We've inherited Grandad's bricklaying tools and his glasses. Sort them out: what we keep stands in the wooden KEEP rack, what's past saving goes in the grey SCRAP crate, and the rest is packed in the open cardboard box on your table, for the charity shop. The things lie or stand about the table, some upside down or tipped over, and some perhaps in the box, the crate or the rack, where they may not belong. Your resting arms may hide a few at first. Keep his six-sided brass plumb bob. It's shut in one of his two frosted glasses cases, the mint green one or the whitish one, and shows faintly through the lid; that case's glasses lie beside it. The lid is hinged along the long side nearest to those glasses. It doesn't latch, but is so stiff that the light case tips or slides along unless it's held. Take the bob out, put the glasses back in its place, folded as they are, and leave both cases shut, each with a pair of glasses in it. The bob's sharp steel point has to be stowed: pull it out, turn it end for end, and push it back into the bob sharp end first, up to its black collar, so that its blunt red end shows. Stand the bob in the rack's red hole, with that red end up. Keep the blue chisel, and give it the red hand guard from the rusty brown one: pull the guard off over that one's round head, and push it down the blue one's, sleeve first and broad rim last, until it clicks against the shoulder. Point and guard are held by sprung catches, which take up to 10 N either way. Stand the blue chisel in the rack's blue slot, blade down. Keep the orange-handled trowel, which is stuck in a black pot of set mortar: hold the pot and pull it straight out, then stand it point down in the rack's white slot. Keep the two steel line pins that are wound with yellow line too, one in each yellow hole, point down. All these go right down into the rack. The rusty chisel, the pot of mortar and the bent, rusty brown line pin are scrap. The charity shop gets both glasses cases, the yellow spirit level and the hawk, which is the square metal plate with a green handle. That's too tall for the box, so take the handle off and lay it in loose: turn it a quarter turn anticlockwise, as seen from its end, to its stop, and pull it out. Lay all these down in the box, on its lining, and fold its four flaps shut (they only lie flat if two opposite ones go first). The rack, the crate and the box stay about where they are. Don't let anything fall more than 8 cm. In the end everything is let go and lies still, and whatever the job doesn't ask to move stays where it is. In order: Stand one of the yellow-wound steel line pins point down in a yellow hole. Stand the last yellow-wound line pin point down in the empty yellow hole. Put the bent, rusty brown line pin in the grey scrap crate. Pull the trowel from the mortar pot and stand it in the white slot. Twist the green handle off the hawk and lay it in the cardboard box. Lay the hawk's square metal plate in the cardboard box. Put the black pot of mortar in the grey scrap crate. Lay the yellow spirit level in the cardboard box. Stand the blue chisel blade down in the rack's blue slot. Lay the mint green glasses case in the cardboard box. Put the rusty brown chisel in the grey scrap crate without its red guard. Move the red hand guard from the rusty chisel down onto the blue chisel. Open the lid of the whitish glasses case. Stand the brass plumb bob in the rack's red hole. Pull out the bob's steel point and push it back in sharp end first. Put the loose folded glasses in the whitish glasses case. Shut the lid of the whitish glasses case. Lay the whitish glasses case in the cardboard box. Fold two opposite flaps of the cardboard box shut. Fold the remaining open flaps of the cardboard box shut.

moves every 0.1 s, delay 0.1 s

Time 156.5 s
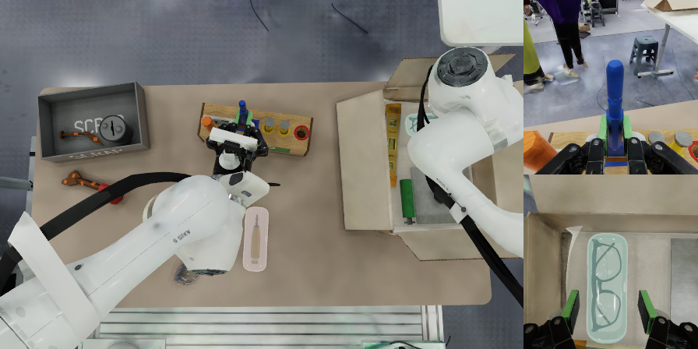C584 R615707307543590501502500400069e617618194 L491687306515535592599499484019e405605183

L501514502
L501510501
L501514500
L500514501
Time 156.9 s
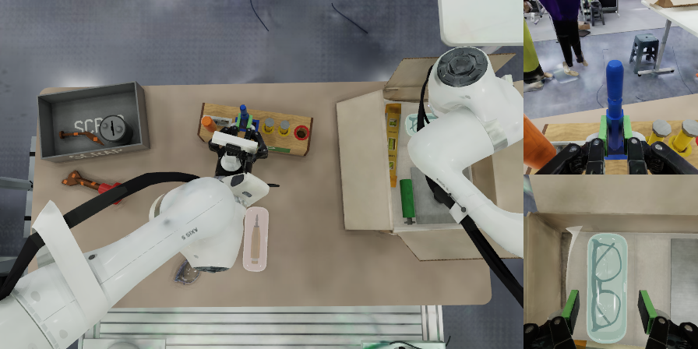C584 R615707307543590501502500400069e617618194 L491693306515535592599499484019e405607187

L500507501
L501506501
L501508500
L501507501
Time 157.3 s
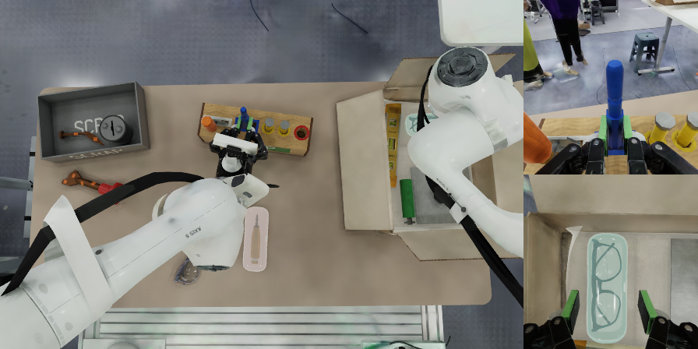C584 R615707307543590501502500400069e617618194 L491695306515535592599499484019e405608188

L500506501
L500506501
L501506500
L501504500
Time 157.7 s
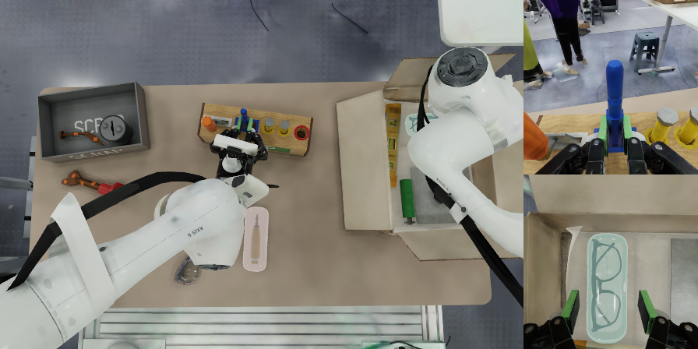C584 R615707307543590501502500400069e617618194 L491698306515535592599499484019e405609190

hold
hold
hold
L500500501500500500514
L500500501500500500512
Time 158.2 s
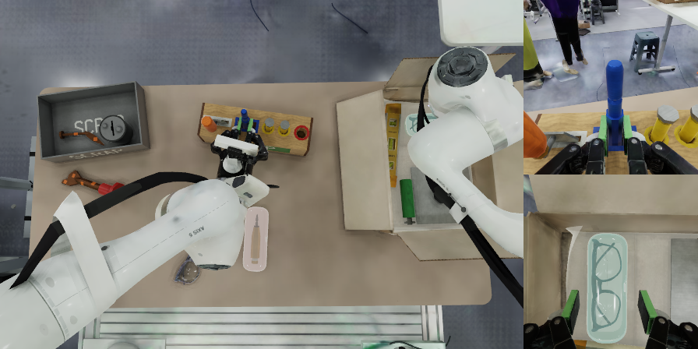C584 R615707307543590501502500400069e617618194 L491698306515535592599500484019e405609190

L501501500500500500512
L500503499499500501505
L499503499
hold
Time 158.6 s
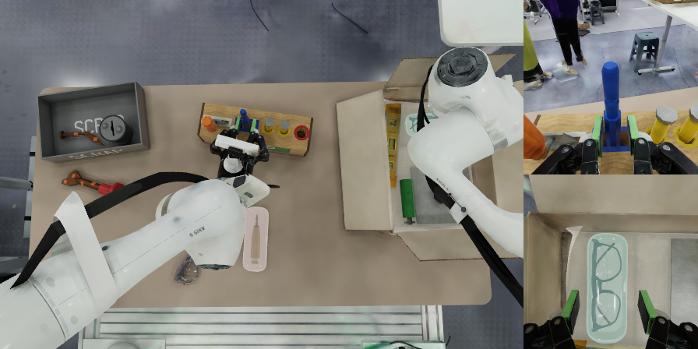C584 R615707307543590501502500400069e617618194 L491698306515535592599500484031e405609190

hold
hold
hold
hold
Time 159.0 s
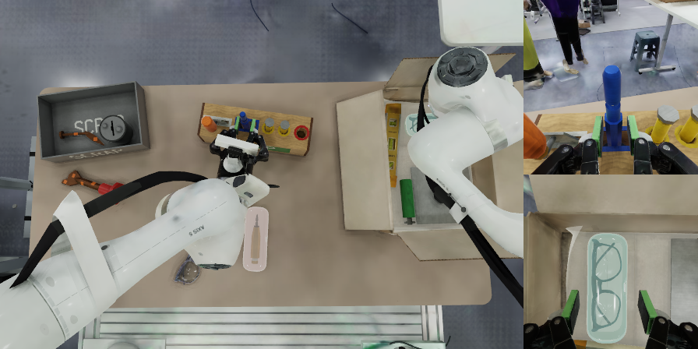C584 R615707307543590501502500400069e617618194 L491698306515536592599500484031e405608189

hold
L497490484
L495480468
L493466468495499498500
L495462480490497496500
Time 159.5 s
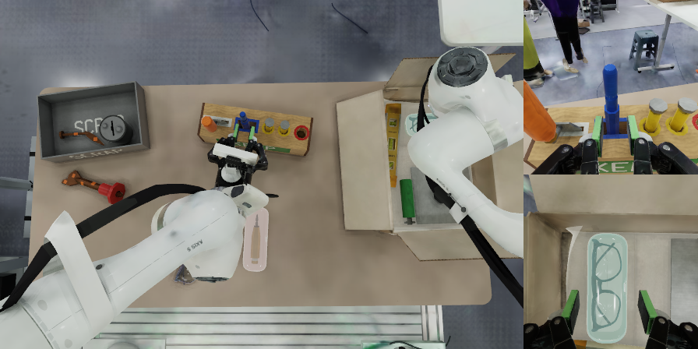C584 R615707307543590501502500400069e617618194 L491693298515537592599499484031e405604183

L496461497484497496500
L497465500483496496500
L499477499489497498500
L497480497491497499500
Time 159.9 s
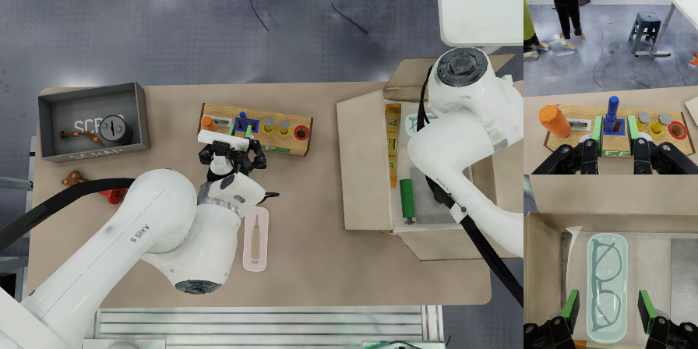C584 R615707307543590501502500400069e617618194 L489677296514553584599490490031e406598170

L498486496492497498500
L495475499491497498500
L497481498492498498500
L491479496490497499500
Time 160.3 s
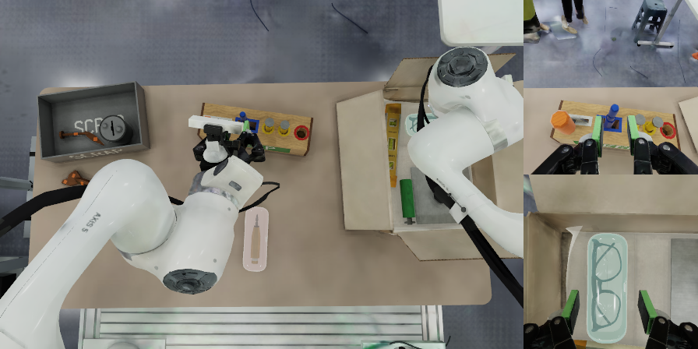C584 R615707307543590501502500400069e617618194 L489669296513562577599485495031e408597164

L488484496492496499500
L483479494490495498500
L489485494491497498500
L480485493490496498500
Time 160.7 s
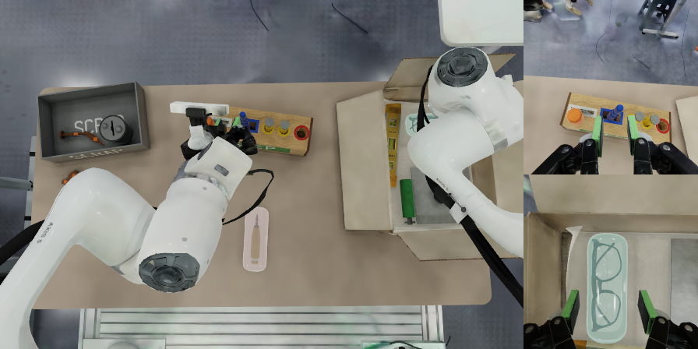C584 R615707307543590501502500400069e617618194 L484660294512571570598482503031e410595157

L472489492489495498500
L470488491489495498500
L470492491489495498500
L468499491489494498500
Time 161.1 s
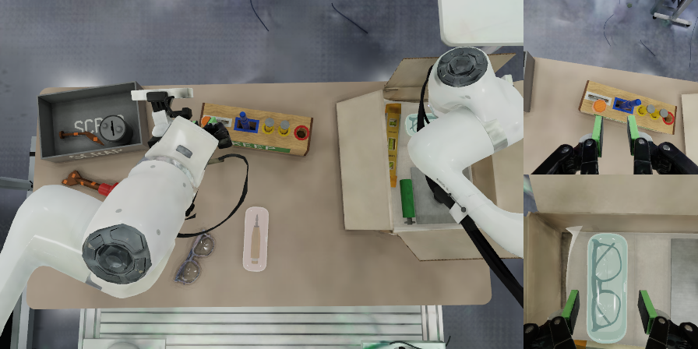C584 R615707307543590501502500400069e617618194 L473655292510580559597479513031e412594150

L464500491489494498500
L480499493494496499500
L481499492494496499500
L473502491492494498500
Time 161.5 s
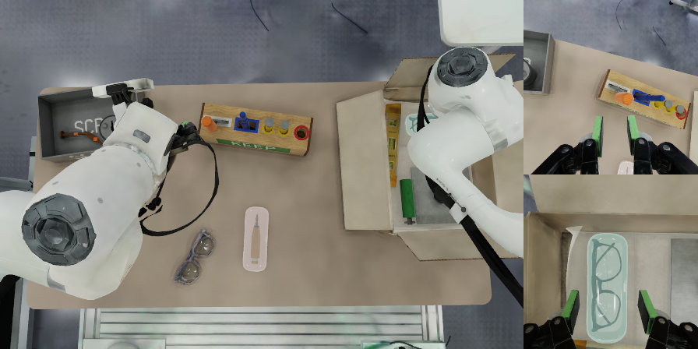C584 R615707307543590501502500400069e617618194 L462655289508587549595478523031e412594147

L461500491490493498500
L478499494494496499500
L480500493494496500500
L473501491493494499500
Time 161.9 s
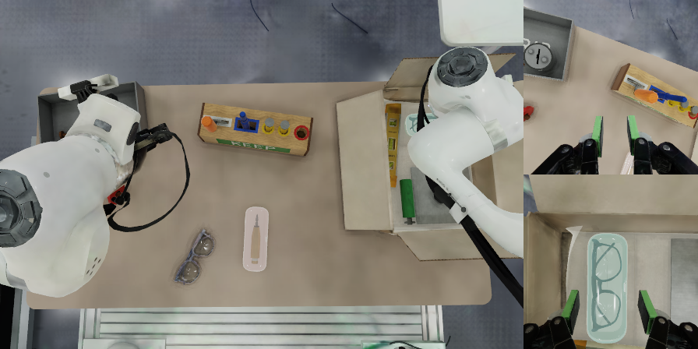C584 R615707307543590501502500400069e617618194 L450655287507591540592479532031e411594146

L462499491491492499500
L478499493495496499500
L480500493495496500500
L472501491494493499500
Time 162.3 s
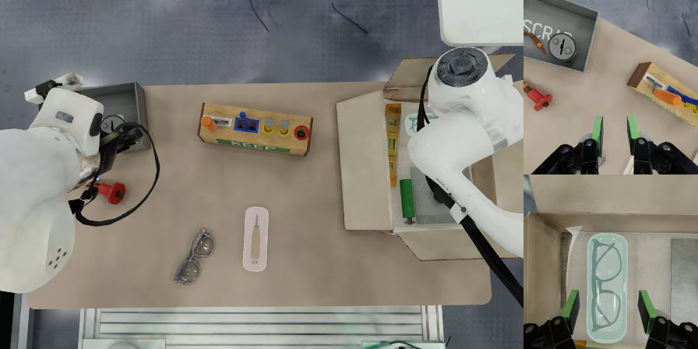C584 R615707307543590501502500400069e617618194 L439655284505595532589481541031e410593146

L461500490492492499500
L478499494495496500500
L481500493496496500500
L473501493495493500500
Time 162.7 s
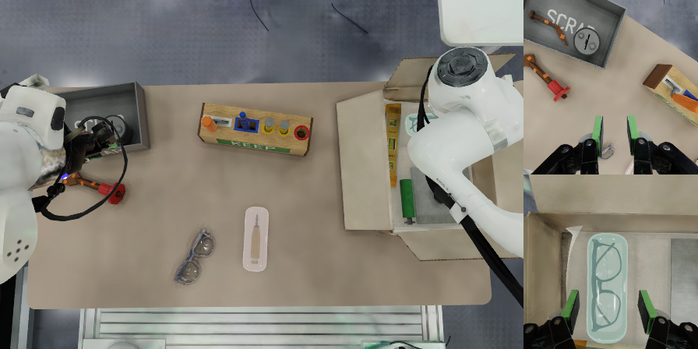C584 R615707307543590501502500400069e617618194 L427655281504597524584484551031e409593146

L461501491493492500500
L477499494496495500500
L481500494496495500500
L473501492495493500500
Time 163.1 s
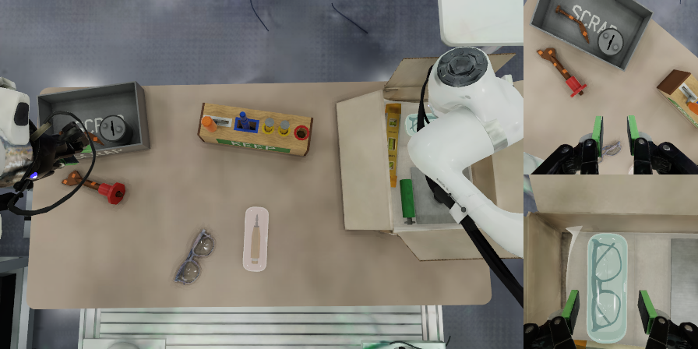C584 R615707307543590501502500400069e617618194 L416655279503598519580486559031e407593146

L462501491494492500500
L477500495497495500500
L480504495497495501500
L473506493496493501500
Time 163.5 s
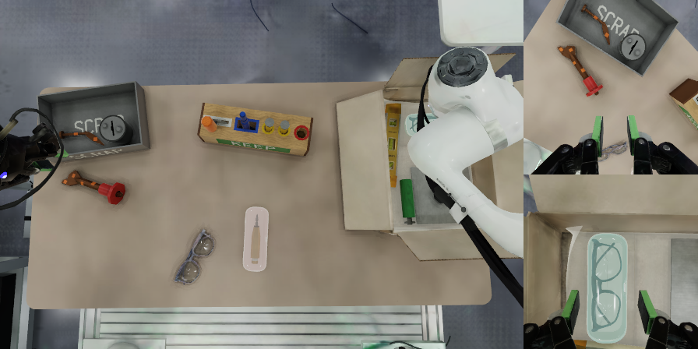C584 R615707307543590501502500400069e617618194 L404656276502599513574490567031e406593147

L463508491495492501500
L478505495497496500500
L485512495498496500500
L482521494497493500500
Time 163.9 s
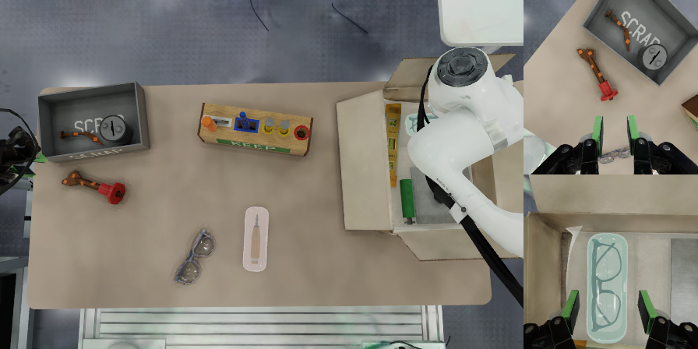C584 R615707307543590501502500400069e617618194 L393659274501600508567493574031e404593149

L473528494497491501500
L484516498498495501500
L494518498499495501500
L495527497498493501500
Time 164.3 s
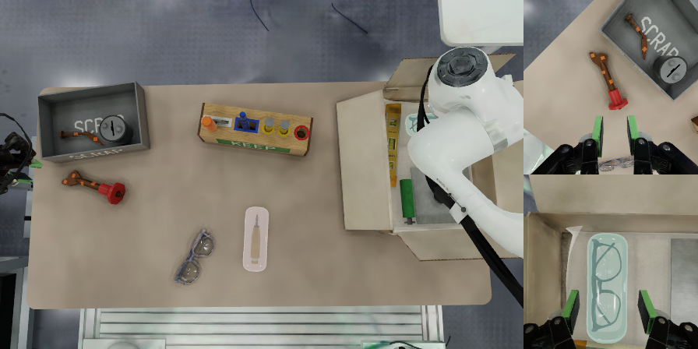C584 R615707307543590501502500400069e617618194 L386667272500600505561496579031e403593150

L492539497498492501500
L494524500499495501500
L498520499499495501500
L500526498498493501500
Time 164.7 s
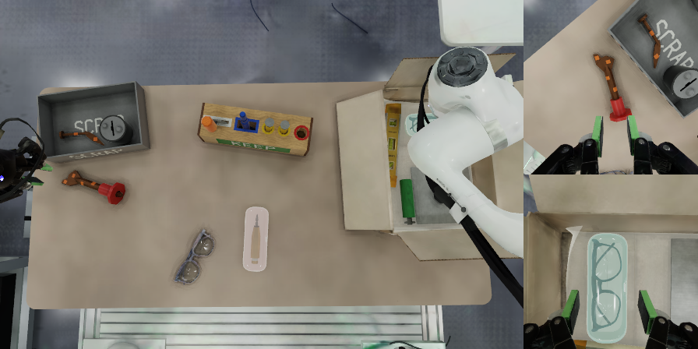C584 R615707307543590501502500400069e617618194 L384679272500600503553498585031e402593153

L499539499498492501500
L498525501500495501500
L499521499500495501500
L500526497499493501500
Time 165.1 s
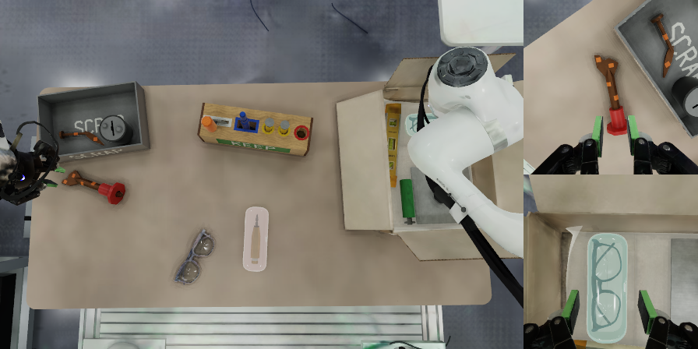C584 R615707307543590501502500400069e617618194 L384690272499600501546499589031e400594156

L500537498499492501500
L499525501500495501500
L498517500500497501500
L499515498500496501500
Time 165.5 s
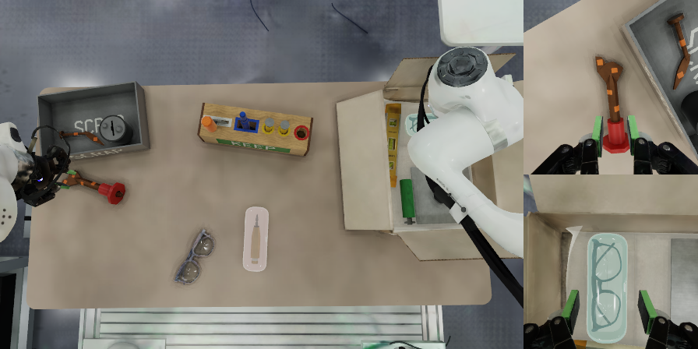C584 R615707307543590501502500400069e617618194 L384702271499600501538500593031e398595159

L499519499500497501500
L500515500500498501500
L499510499
L499509499500498500500
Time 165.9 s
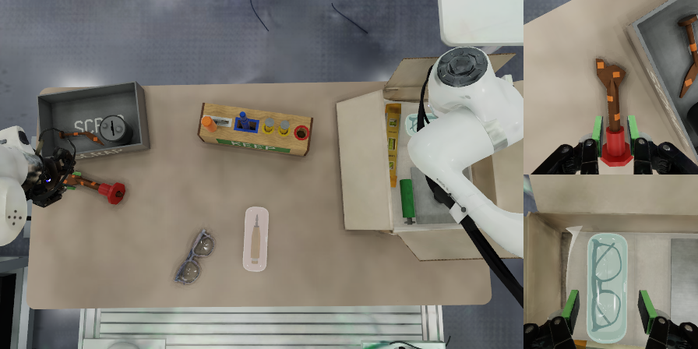C584 R615707307543590501502500400069e617618194 L384708271498600501535500594031e397595161

L499509499
L500508499
L500507499500498501500
L500507499
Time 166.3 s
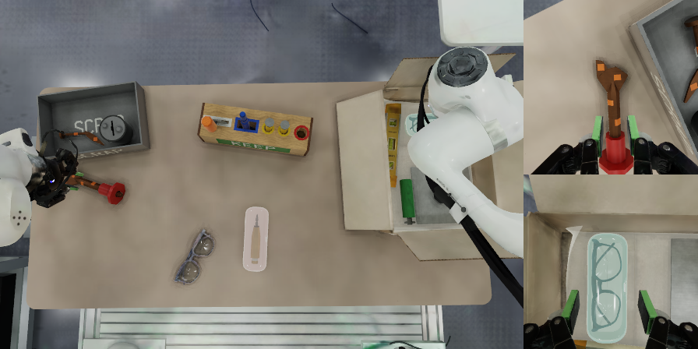C584 R615707307543590501502500400069e617618194 L384711271499600501533500594031e396595162

L500506499
L500503499
hold
hold
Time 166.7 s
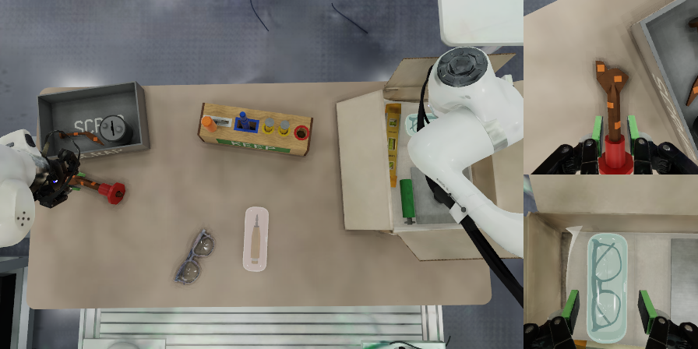C584 R615707307543590501502500400069e617618194 L384712271498600501533500595031e396596163

hold
hold
hold
L501509500
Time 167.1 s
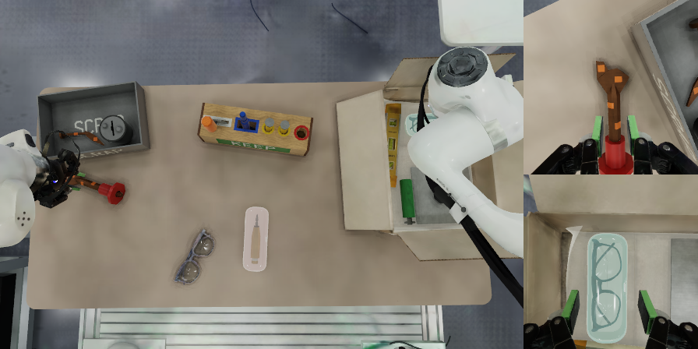C584 R615707307543590501502500400069e617618194 L384713271498600501532500595031e396596164

L501516500500499501500
L501517502
L500514502
L500510501
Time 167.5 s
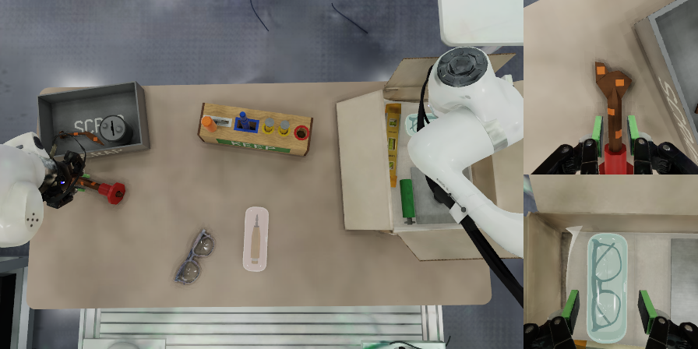C584 R615707307543590501502500400069e617618194 L384718271497600501532500595031e395596165

L500510500
L500507501
L500505501
L500506501
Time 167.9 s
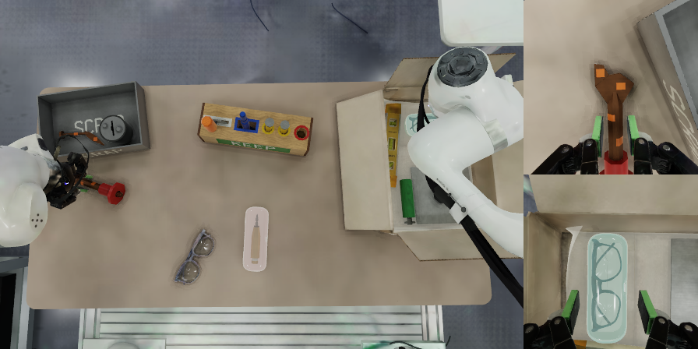C584 R615707307543590501502500400069e617618194 L384721271497600501532500595031e394597167

L500509501
L500509502
L500506502
L500503501500500500469
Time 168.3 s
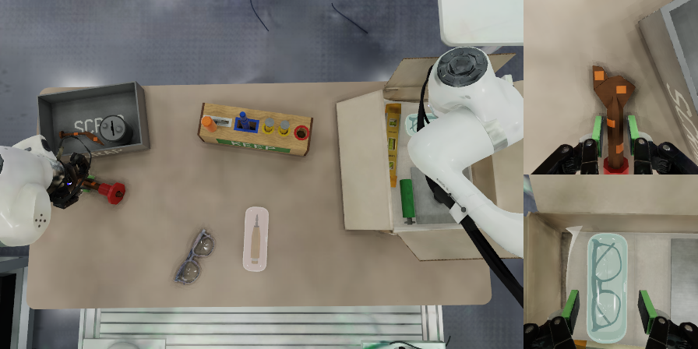C584 R615707307543590501502500400069e617618194 L384724271497600501532500595031e393597168

L500501501500500500469
L500501501500500500472
L500501501500500500481
L500501501500500500481
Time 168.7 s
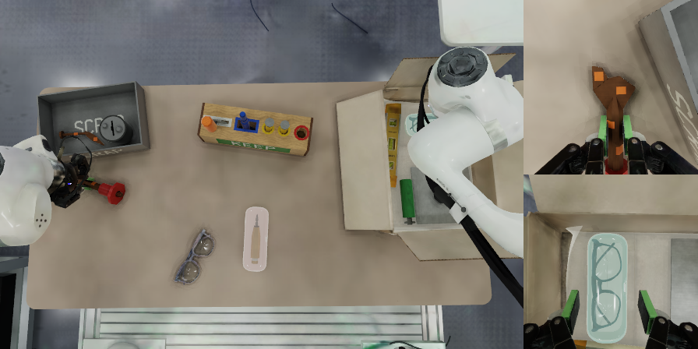C584 R615707307543590501502500400069e617615190 L384724271497600501532500595019e394597167

L500501501500500500481
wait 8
R486488485502494505507 L511481498498497498490
R473476470503487509507 L522461497497495496490
R474471463504488509505 L531457496496495496490
R481479471503491507500 L532471494495495496490
R481487480502491508500 L532487495495495495490
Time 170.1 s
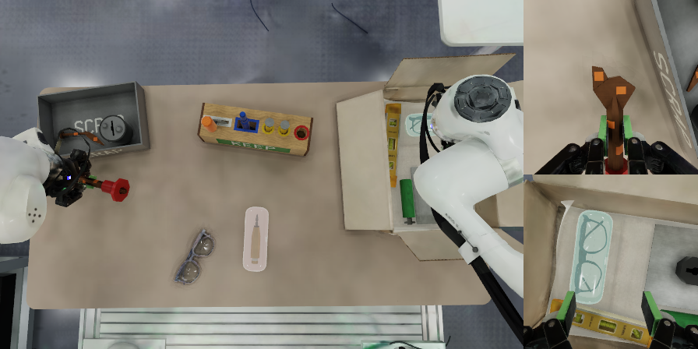C584 R606697297533594510517505402076e615606178 L393712270501600496525503597019e397596164

R487491486501494505500 L521489499497497496490
R487487483502494505500 L522484497497497497490
R481485482502492507500 L528484495496495496490
R482481476503491507500 L536481496496495496490
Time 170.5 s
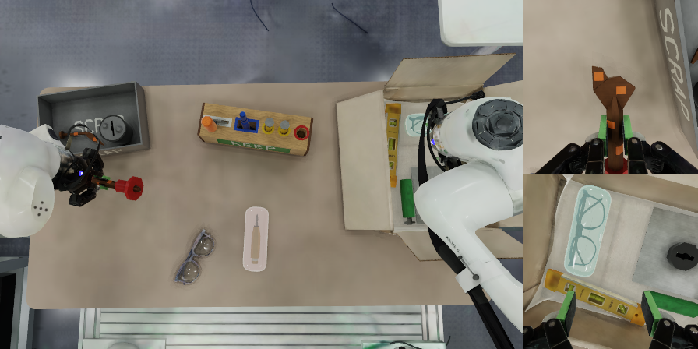C584 R599693291523596516527509404075e608599167 L404709269508599491519508598019e398596164

R486486482502494504500 L524485497497497497490
R484488483502494505500 L522486496497497497490
R483486483502491507500 L526485495496495496490
R481480478503491507500 L536482496496495495490
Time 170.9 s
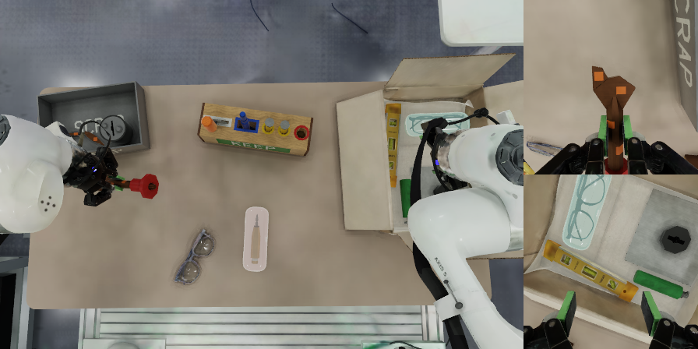C584 R592685282511597521538515409075e593595152 L417703268514598486513513598019e399596165

R483486482502494504500e480499473 L525486497497497496490
R485489483501494505500e491500478 L522488497497496496490
R485487483502492507500 L527485496496495496490
R479480477503490508500 L536481496496495496490
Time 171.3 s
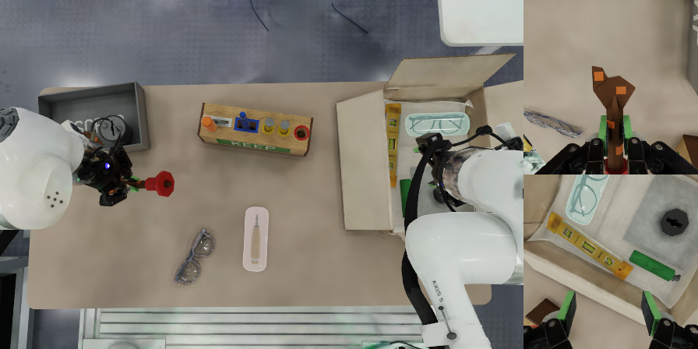C584 R587680275504597524544520413075e585595142 L427699267520596483508516598019e400596165

R483486481502493505500 L525486497497497497490
R485489484501494505500 L522488497497497496490
R484487483501492506500 L528486497496495495490
R479480476502491507500 L536481496495495495490
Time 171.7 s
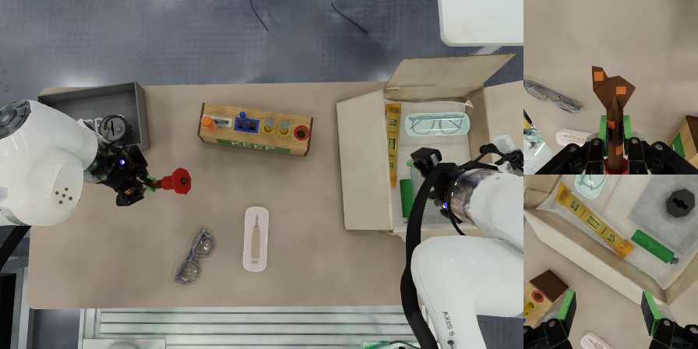C584 R579673267491596527553528420075e581596130 L440694266527594479501522598019e401597166

R485485481502494505500 L525485496497497497490
R485489484502493505500 L522487497497497497490
R481487484502491506500 L528485496496495496490
R475481479502491507500 L537481495495495495490
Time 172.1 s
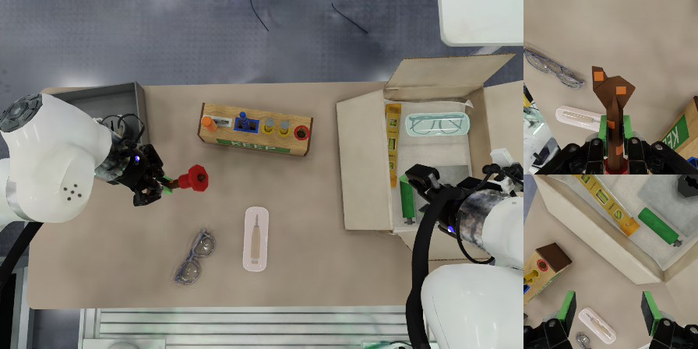C584 R572666259481594529559535427075e580598121 L451689265533591475496527596019e401597168

R483486484502494505500 L525486497497497496490
R481490490502493505500 L522487497497497496490
R475489492502491506500 L528485496496496496490
R467484489502491507500 L537481495496495495490
